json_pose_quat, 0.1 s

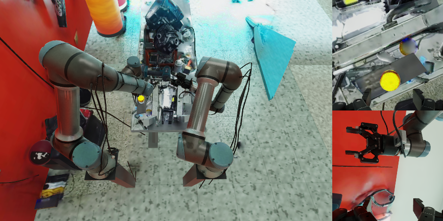R 616 -85 226, 25 90 36, -10 -35 93, 72. L 527 131 150, 0 0 -100, -91 42 0, 71. Camera -189 -34 1203, 47 -2 -88, -1 -100 2
{"right": {"position": [0.616, -0.085, 0.226], "rotation": [0.112, 0.078, 0.559, 0.818], "gripper": 0.072}, "left": {"position": [0.527, 0.131, 0.150], "rotation": [0.002, 0.540, -0.842, 0.000], "gripper": 0.071}}

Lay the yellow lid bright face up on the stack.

{"done": true}
